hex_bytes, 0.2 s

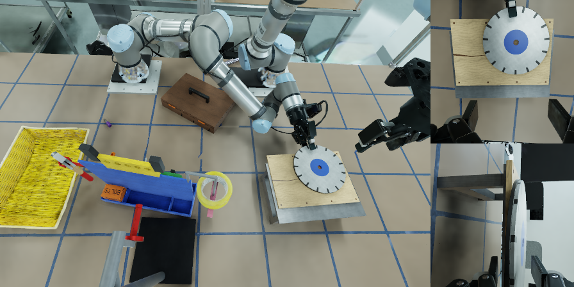R 402 673 364, 25 23 -94, 5 -97 -22, 39. L 398 401 224, 0 100 0, 100 0 9, 76. Camera 813, 5 87 49, 100 -5 0

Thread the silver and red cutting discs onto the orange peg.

8067FB800800800800FFF80080080080080080021D
